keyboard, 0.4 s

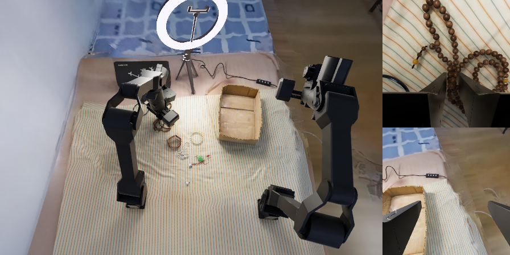R 366 562 434, 22 69 69, 96 -3 -27, 86. L -120 819 494, 1 100 1, 72 0 -69, 15. Camera 831, 1 88 48, 100 -2 0

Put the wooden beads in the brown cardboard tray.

R> d20 r1 s11 e4 L> f1 x15
